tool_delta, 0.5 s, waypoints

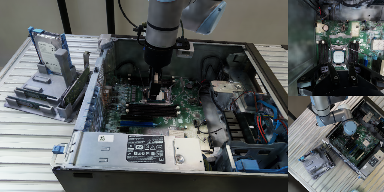R 52 429 450, 0 100 0, -3 0 -100, 49. Camera 473, 4 71 70, 100 -6 0

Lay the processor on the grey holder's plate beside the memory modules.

R500500507500500500499
